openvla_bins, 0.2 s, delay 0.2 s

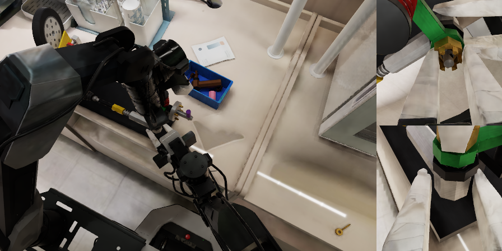R -84 7 678, -58 -66 48, 80 -56 20, 31. L -86 -16 628, 1 39 92, 49 80 -34, 22. Camera 695, 0 -39 -92

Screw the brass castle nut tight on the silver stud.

128 129 129 126 128 128 0 128 128 128 127 142 160 0
